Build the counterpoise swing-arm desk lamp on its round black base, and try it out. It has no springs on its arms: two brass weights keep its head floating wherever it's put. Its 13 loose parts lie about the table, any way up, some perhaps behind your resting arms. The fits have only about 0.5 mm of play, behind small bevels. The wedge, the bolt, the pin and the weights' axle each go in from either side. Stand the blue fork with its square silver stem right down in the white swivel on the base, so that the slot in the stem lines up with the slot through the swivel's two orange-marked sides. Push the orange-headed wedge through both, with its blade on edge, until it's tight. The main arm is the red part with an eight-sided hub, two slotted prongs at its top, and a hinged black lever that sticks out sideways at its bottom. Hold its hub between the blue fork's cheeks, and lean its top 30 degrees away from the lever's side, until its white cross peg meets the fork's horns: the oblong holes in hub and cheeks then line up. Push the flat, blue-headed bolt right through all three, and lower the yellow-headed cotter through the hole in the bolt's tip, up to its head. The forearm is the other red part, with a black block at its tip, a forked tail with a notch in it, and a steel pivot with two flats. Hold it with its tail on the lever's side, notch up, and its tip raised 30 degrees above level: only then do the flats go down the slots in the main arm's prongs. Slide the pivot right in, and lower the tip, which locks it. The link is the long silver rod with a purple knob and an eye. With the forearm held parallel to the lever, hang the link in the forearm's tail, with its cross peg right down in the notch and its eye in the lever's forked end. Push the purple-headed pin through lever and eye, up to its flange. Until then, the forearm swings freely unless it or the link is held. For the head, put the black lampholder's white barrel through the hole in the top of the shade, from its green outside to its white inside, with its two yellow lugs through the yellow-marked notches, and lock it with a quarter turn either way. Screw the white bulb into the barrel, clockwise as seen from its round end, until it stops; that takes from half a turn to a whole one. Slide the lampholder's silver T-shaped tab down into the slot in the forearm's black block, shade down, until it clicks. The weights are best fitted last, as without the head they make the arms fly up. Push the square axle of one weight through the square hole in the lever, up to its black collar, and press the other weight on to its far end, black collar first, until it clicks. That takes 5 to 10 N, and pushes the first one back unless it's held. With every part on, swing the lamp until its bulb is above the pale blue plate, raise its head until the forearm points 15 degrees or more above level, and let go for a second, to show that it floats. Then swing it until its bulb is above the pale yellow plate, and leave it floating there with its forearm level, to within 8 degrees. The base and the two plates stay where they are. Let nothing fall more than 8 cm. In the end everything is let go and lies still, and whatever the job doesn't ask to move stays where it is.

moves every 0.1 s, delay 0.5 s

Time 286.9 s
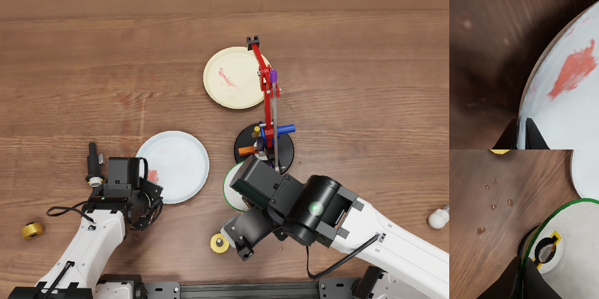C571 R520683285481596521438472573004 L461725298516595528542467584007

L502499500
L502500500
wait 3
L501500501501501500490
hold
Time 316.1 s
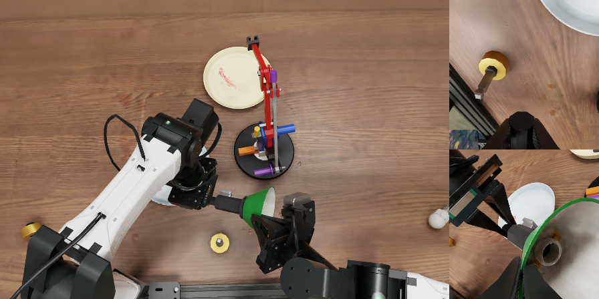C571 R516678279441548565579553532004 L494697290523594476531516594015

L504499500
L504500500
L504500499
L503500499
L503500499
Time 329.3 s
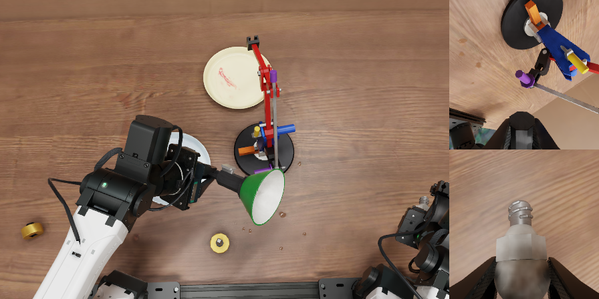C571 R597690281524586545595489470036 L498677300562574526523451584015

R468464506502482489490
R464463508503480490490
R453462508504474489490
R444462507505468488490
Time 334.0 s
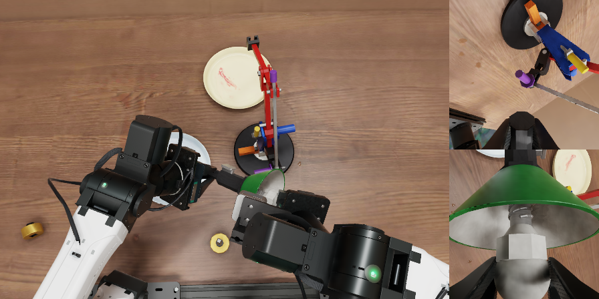C571 R526660282485582556525449582036 L498677300562574526523451584015

R501499503
R501499503
hold
hold
hold
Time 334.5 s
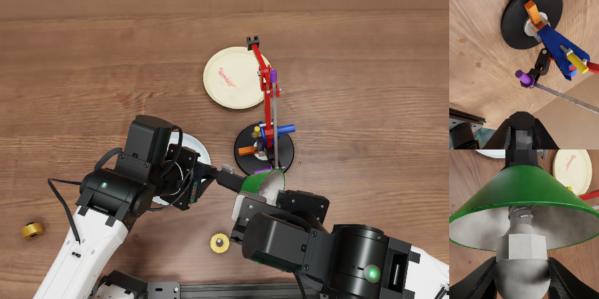C571 R526660282484581556525449582036 L498677300562574526523451584015

hold
hold
hold
hold
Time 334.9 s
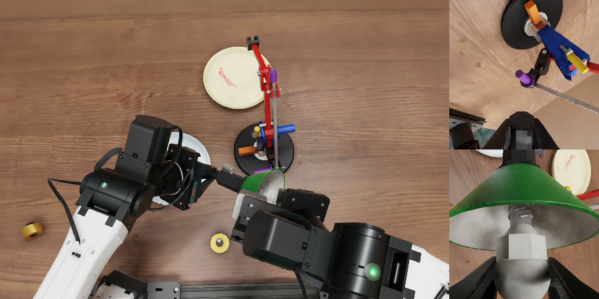C571 R526660283485581556525448582036 L498677300562574526523451584015

R498500499
R496500499
R495501500
R495501500
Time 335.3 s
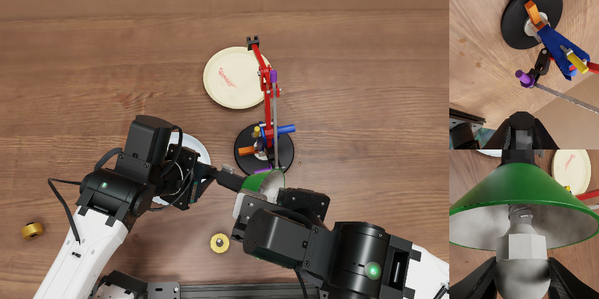C571 R526660283485582556524448582036 L498677300562574526523451584015

R494503501
R494504503
R493505503
R494506503
R494505502
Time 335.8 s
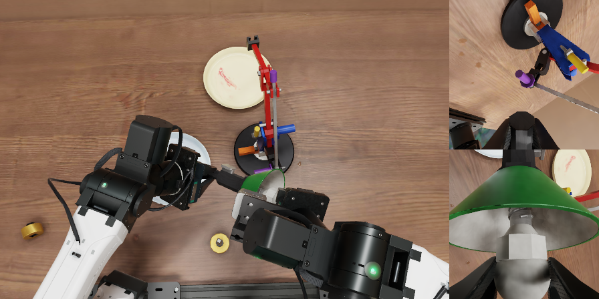C571 R526660283484582556525449582036 L498677300562574526523451584015

R495505502
R495504501 L502499499
R495504501 L502499499
R495504501 L502499499
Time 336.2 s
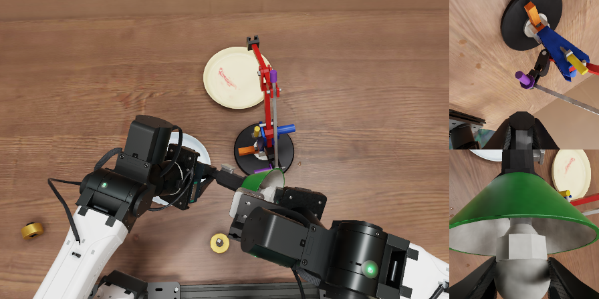C571 R525660284484581556525449582036 L497677300561575527523451584015

R495504501 L502499499
R495504501 L502499499
R496503500 L503498498
R496502500 L503498498
R497502499 L504498497499502498490
R497502499 L504498497499502498490
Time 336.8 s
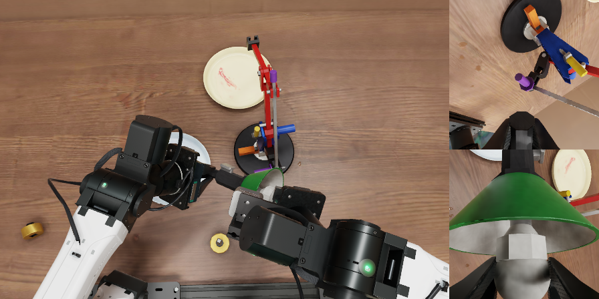C571 R525661284485581556525448582036 L497677301560575528523451584015

R498502499 L505498497499502498490
R498502500 L505498497499502498490
R498501500 L504498497499502498490
R498501499 L504497497499502498490
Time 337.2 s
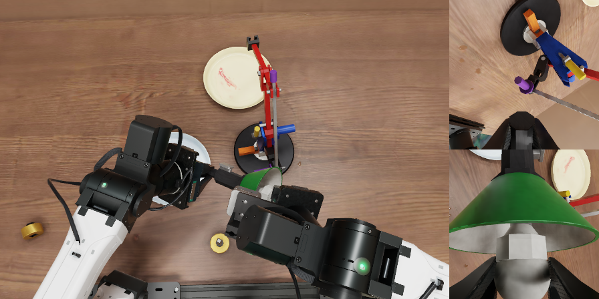C571 R524661285485581556525448582036 L496677301559576528523451584015

R498501499 L504497497499502498490
R498501499 L504497497499502498490
R498501500 L505497497499502498490
R498501500 L505497497499502498490
R498501499 L504497497499502498490
R500501498 L504497497499502498490
R502500496 L504497497499502498490
R502501497 L505497497499502498490
R502502498 L504497497499502498490
R501502499 L504497497499502498490
R499502500 L504497498500502498490
R499502500 L504497498
R499502500 L504496498
R498502499 L504497498
R498502499 L504497498
R498502499 L504496498
R499502499 L504497498
R499502499 L504496498
R499502500 L504497498
R499502500 L504497498
R498502499 L504497498
R498502499 L504496498
R498502499 L504497498
R499502499 L504497498
R503500497 L504496498
R507498494 L504497498
R509496493 L504497498
R511496492 L504497498
R510497494 L502498499
R508498496
R507497497 L496500504502498502490
R508497498 L494501505502497503490
R508497498 L494501505502497503490
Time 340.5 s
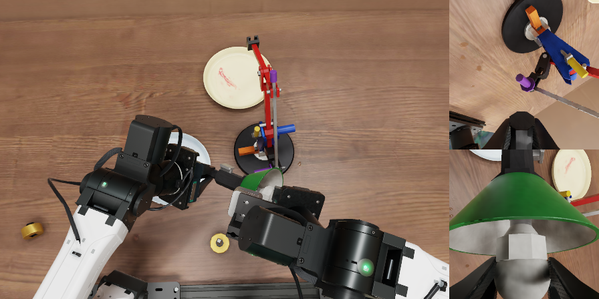C571 R525661284484581556525449582036 L497677300561575526523452584015

R508497498 L494501505502497503490
R507497498 L494501505502497503490
R507497499 L494501505501497503490
R506497500 L494502505501497503490
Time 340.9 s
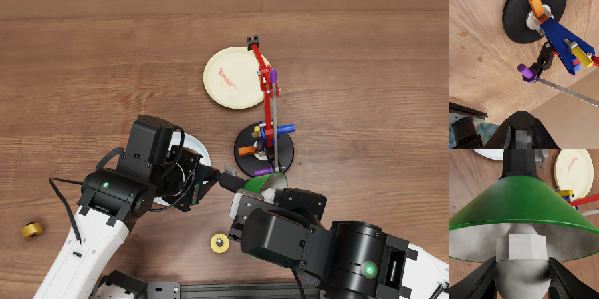C571 R525661283484582555525449583036 L499676299564573524524452584015

R504498501 L495501504501497502490
R501498501 L496501503
R499498501 L497501503
L499502502
hold
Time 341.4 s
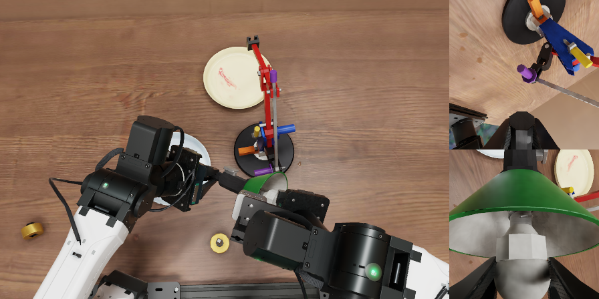C571 R526660282484582555525450583036 L499676299563573524524451584015

hold
hold
hold
R497499499501501501490
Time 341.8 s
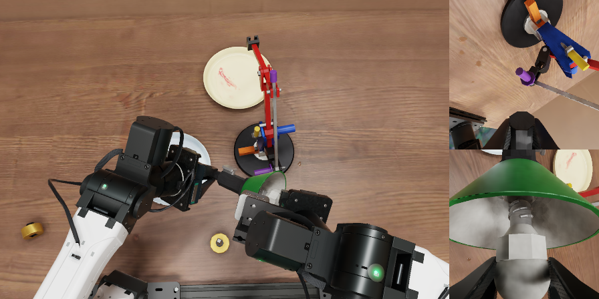C571 R527660282485582556525449582036 L498676300562574526524451584015

R495499498
R496499499
R497499500
R498500501
R498500501
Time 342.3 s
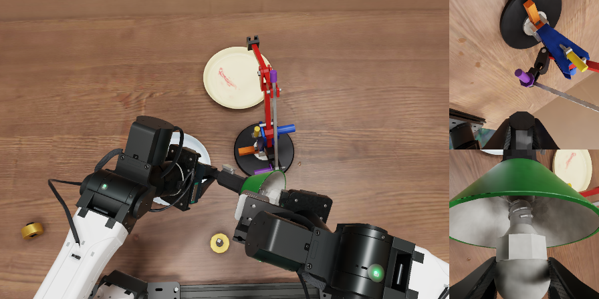C571 R527660282485582556525449582036 L498676300562574527523450584015

R498500501
R498500501
hold
hold
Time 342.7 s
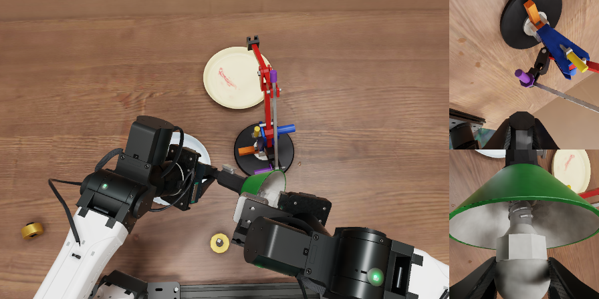C571 R526660282484581557526448581036 L498677300562574527523451584015

hold
hold
hold
hold
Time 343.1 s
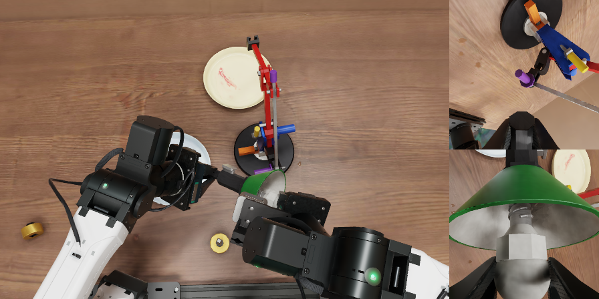C571 R526660282485581556526448581036 L498677300562574527523451584015

hold
R501501502
R502501504499501499490
R502501503
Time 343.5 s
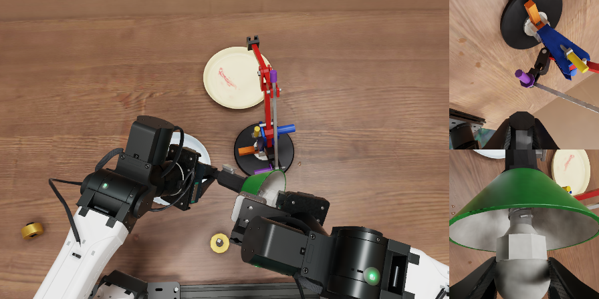C571 R526660282485581557526448581036 L498677300562574527523451584015

R501501502
R502501502
R502501502
R502501502
R502501501
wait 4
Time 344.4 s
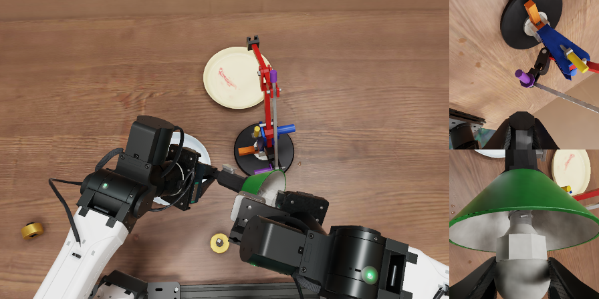C571 R526660282486581557526448581036 L498677300562574527523451584015

hold
R499501500
R498501501
R498502502
